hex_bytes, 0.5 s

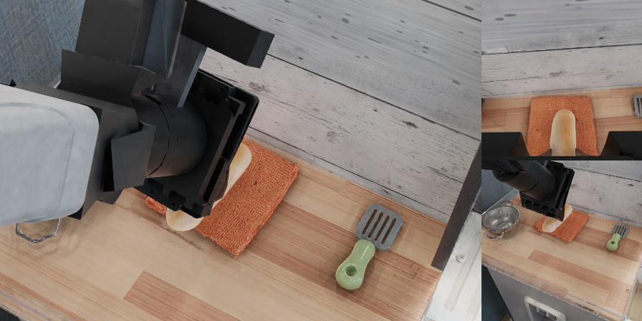R -32 554 384, 40 72 57, 83 -2 -56, 25. Camera 600, 0 81 59, 100 0 0

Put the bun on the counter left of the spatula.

80F81E8027F98017FEB99
